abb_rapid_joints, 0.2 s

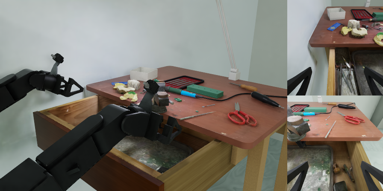R joints 2 5 -1 -112 -5 -1 42, 442 -225 35, 93 0 -38, 0 -100 1, 99. L joints -2 -5 2 112 6 0 -43, 442 233 42, 93 0 -38, 1 -100 2, 99. Camera -75 -667 352, 67 67 -33, 71 -71 0
T_ROB_R: MoveAbsJ [2.5,5.3,-0.6,-111.9,-4.6,-1.5,41.7], vmax, fine, tool0;
T_ROB_R: g_MoveTo 99.3;
T_ROB_L: MoveAbsJ [-2.0,-4.6,2.4,112.3,6.3,0.1,-42.7], vmax, fine, tool0;
T_ROB_L: g_MoveTo 99.2;

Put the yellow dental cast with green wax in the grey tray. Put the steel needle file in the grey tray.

T_ROB_R: MoveAbsJ [-2.1,4.8,-0.6,-109.9,-4.8,-2.4,48.9], vmax, fine, tool0;
T_ROB_R: g_MoveTo 59.8;
T_ROB_L: MoveAbsJ [0.6,-4.5,1.0,111.2,6.4,-1.0,-46.7], vmax, fine, tool0;
T_ROB_L: g_MoveTo 95.1;
